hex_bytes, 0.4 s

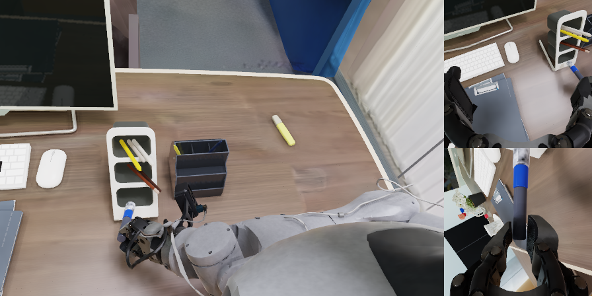R -69 690 271, -65 64 40, 49 76 -42, 18. L -300 470 284, 17 56 81, 98 -3 -19, 121. Camera 835, 14 80 58, 98 -18 0

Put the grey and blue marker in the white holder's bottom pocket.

7A17C385C852868815FFC800800800800800800000
